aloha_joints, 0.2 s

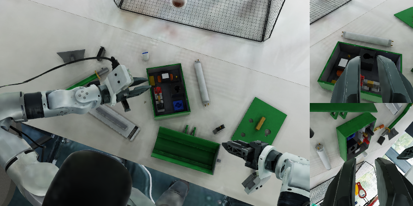R joints -66 -100 68 9 -94 -51 -70, 239 -218 155, 17 77 -62, -45 62 65, 20. L joints -78 78 -81 -29 -89 4 9, 322 33 157, 62 -70 -35, -74 -67 3, 15. Camera 83 -81 889, 26 10 -96, 33 -95 -1
[-1.365, 1.357, -1.418, -0.503, -1.553, 0.069, 0.162, 0.19, -1.153, -1.737, 1.180, 0.162, -1.638, -0.885, -1.219, 0.24]

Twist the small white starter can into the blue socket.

[-1.387, 1.229, -1.025, -0.393, -1.959, 0.523, 0.587, 0.18, -1.153, -1.737, 1.180, 0.162, -1.638, -0.885, -1.219, 0.23]
